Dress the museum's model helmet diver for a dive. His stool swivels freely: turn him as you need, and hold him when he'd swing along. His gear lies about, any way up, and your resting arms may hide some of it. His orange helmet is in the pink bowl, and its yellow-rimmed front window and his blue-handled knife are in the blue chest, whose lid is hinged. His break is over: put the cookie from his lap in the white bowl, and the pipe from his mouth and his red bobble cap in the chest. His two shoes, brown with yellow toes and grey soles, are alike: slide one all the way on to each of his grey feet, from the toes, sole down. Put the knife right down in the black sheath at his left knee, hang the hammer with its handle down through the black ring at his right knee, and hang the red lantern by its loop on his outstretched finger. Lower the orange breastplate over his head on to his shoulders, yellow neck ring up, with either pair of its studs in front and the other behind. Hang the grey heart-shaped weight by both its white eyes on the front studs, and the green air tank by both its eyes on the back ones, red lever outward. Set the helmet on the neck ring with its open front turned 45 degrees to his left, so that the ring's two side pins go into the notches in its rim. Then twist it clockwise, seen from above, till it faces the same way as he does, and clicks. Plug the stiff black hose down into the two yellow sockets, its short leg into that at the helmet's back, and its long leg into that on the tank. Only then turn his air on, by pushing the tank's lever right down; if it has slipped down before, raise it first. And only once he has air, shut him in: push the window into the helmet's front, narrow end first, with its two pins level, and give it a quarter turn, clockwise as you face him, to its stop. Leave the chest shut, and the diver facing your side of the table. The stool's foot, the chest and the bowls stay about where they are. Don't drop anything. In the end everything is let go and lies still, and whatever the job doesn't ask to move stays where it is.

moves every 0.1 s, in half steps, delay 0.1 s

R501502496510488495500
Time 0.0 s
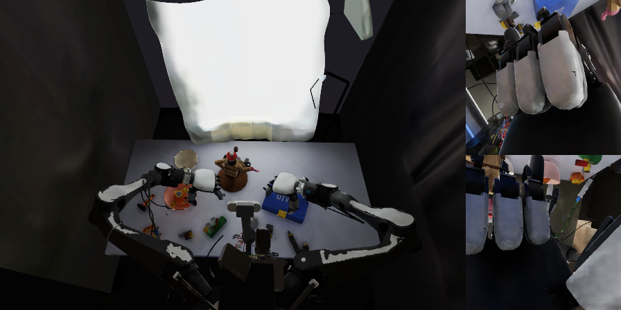C557 R545763362460581457574501433095 L469764367518577438598494521094

R504504493519476488500
R502504489524472486500
R500500489524470486500
R499500486522470488500
R500500489525470488500
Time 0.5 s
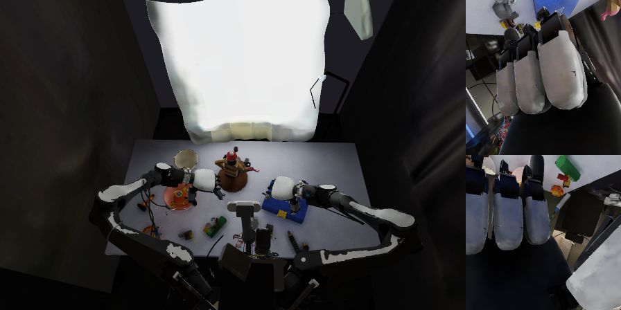C557 R547764361480592467587502452095 L469764367518577438598494521094

R500500489522470488493
R501500487522470488493
R502500489524470486490
R501500487522470488492
R501500487522470488490
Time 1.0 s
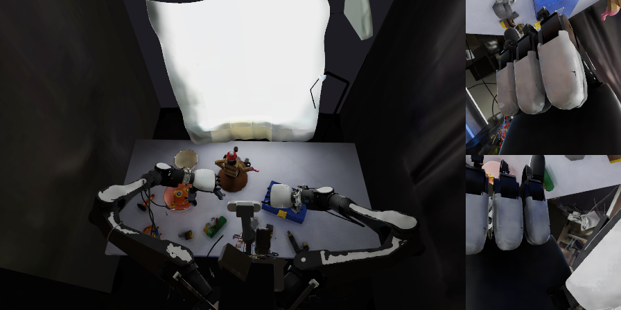C557 R548765360496598483596499473088 L469764367518577438598494521094

R502500486521470486493
R502500486522470485490
R502500489524470486493
R502500489522470488490
R504502487521472486493
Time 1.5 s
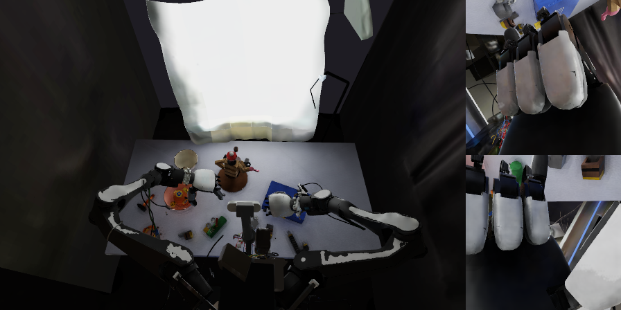C557 R548765358510599504600490498075 L469764367518577438598494521094

R505500488522472485490
R504500490522470485493
R505500491521470486490
R504498493521470486493
R507498493521470486490
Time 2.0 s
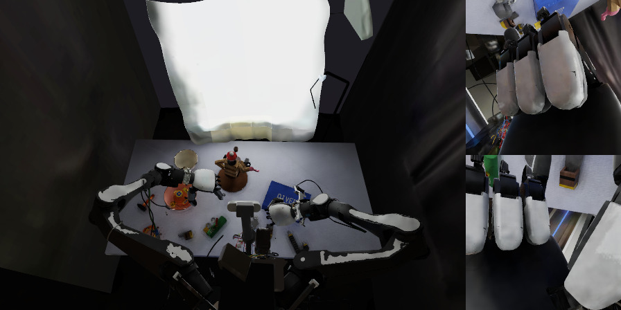C557 R549765356518594529594475523061 L469764367518577438598494521094

R504498493524470486492
R507500493522470485490
R505500491519470485493
R507498493522472485491
R505498491522472485494
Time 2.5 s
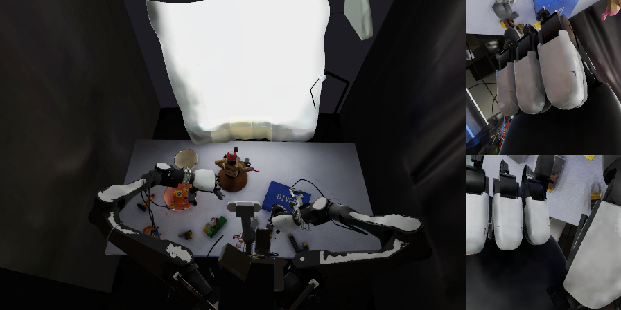C557 R550765355517584552581458540049 L469764367518577438598494521094

R507498487521472484500
R504498487521470484500
R502496486522470485500
R502496486522470485500
R502496483519472485500
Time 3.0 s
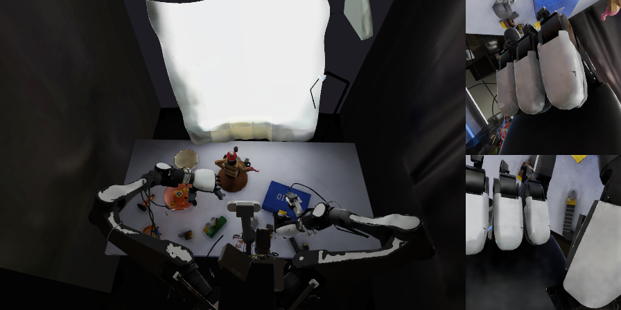C557 R551765352512571569565442549046 L469764367518577438598494521094

R499494483518474487500
R498494487514482491500
R497496489512484492500
R497494489512482492500
R495494485514480491500
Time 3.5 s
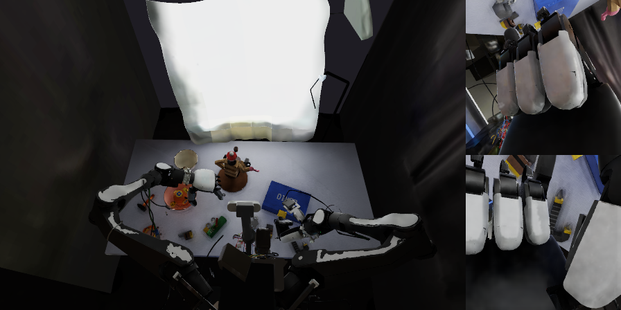C557 R550764349504561580549430551046 L469764367518577438598494521094

R498496490508488494500
R498498496
hold
hold
hold
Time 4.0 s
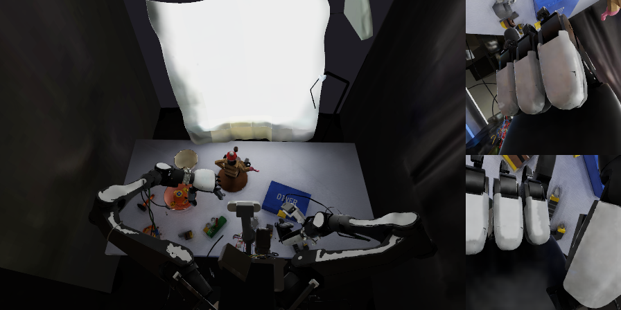C557 R550764348500557582543426551046 L469764367518577438598494521094

hold
hold
hold
hold
R504530504
R509560508
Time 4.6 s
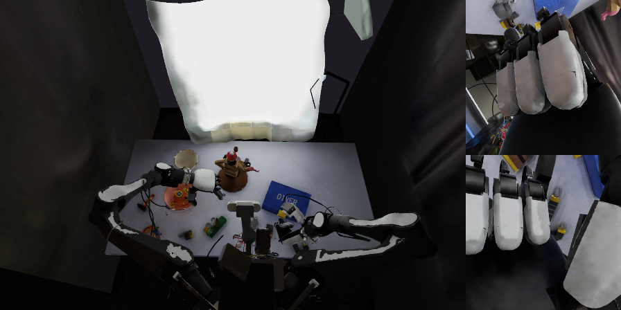C557 R549764348498555583542425551046 L469764367518577438598494521094

R513582509
R509558502
R503552506
R501554514
R507546531
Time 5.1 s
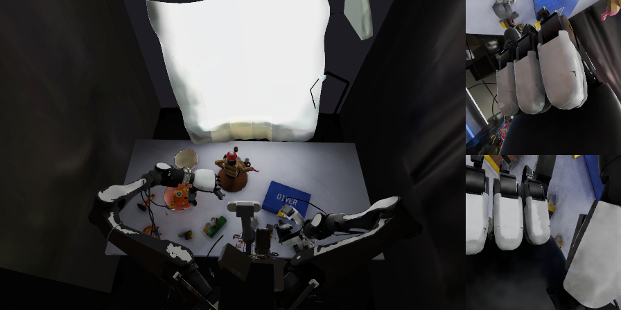C557 R551776350499556583542425551046 L469764367518577438598494521094

R514530543
R514498535
R509474525
R505452513
R503438508
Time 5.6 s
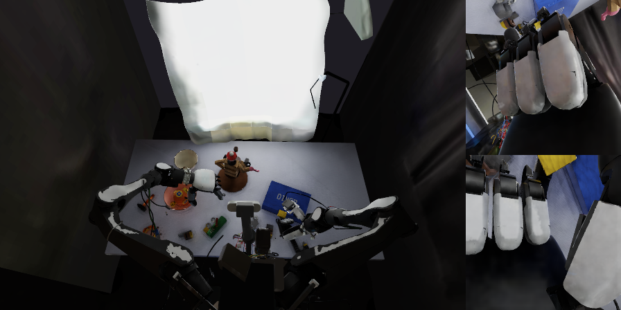C557 R554777357501558582543426552046 L469764367518577438598494521094

R506422514
R511412521
R514406535
R520406546
R522412559
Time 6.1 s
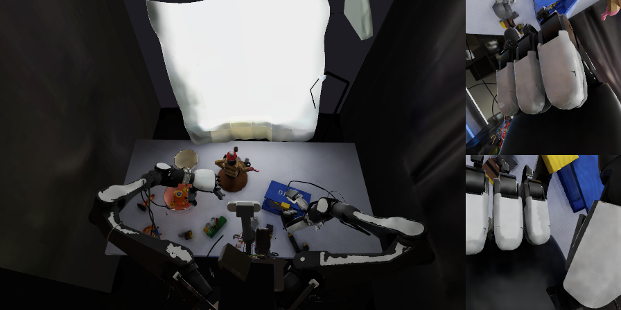C557 R555760361500559581542427553046 L469764367518577438598494521094

R528418567
R531428578
R533438582
R530454582
R529464581
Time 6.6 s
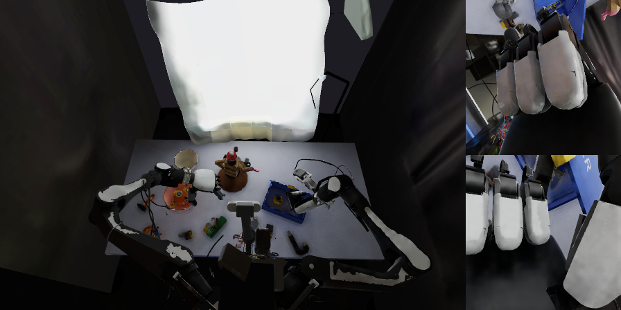C557 R563743377499558582542426552046 L469764367518577438598494521094

R518480554
R516486550
R518490554
R521494560
R521498557
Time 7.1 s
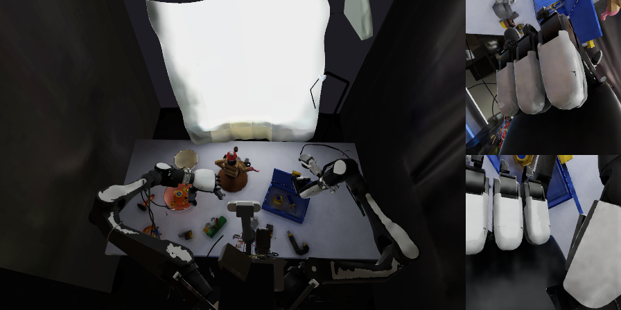C557 R568740389499557582543426552046 L469764367518577438598494521094

R518502552
R516504550
R508502532
R503502514
R499500504
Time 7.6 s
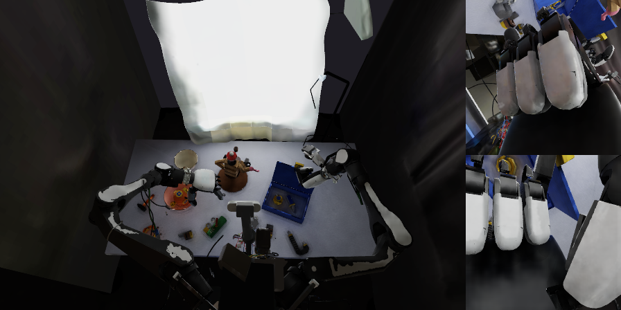C557 R571741397500557582543425551046 L469764367518577438598494521094

R495496490
R491494481
R486492476
R491496483
R494496486
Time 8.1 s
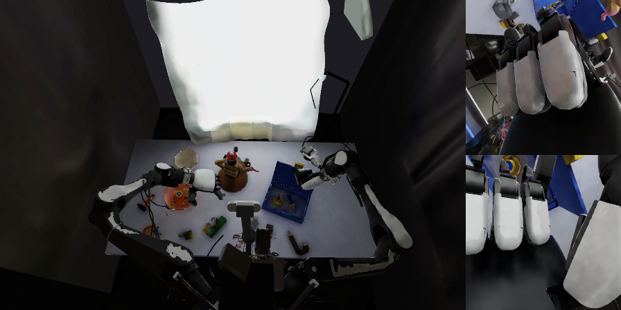C557 R569739395499556583543426551046 L469764367518577438598494521094

R497496486
R495496485
R495496485
R494496483
R494496486
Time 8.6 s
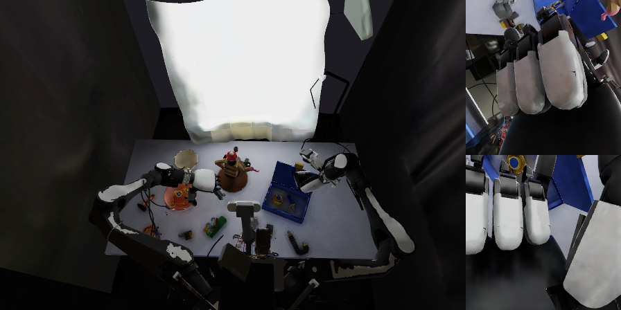C557 R568739392499556583543426551046 L469764367518577438598494521094

R497498492
hold
hold
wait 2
R525510491497498500500 L528508502506498503500
R553518481496496499500 L558516505512498505500
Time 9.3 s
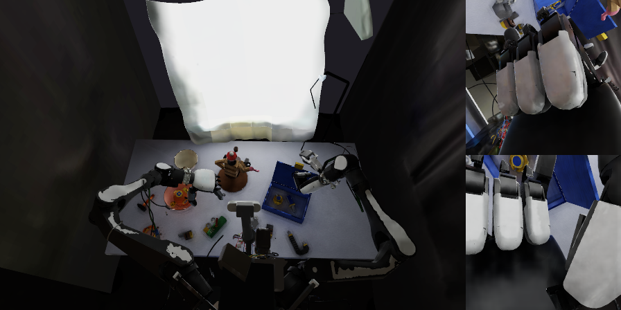C557 R568738390498556583543426551046 L469765367518577439598495521094

R573524477493500496500 L577520503513500507500
R581530474491504498500 L583516498514500505500
R575532472493502499500 L584514501517500505500
R575534469491504498500 L582510500516500504500
R580534478493504496500 L584510501517500505484
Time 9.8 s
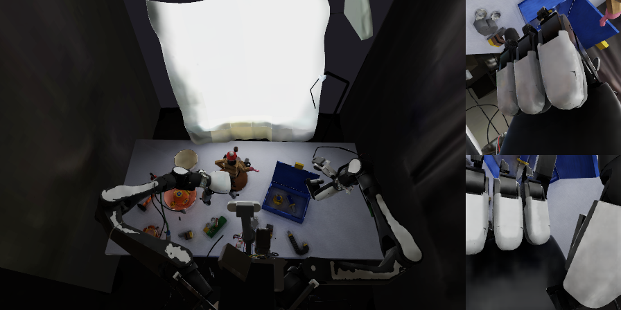C557 R583745383496560580539428557046 L487769370514586451597498524094

R580532487494502497500 L585508499519498504484
R582532494496504496500 L585508497519500504489
R580530514496506496500 L586508492517500505484
R576528532500508497500 L587510494517500505487
R568526544501506499500 L586510492519500504491
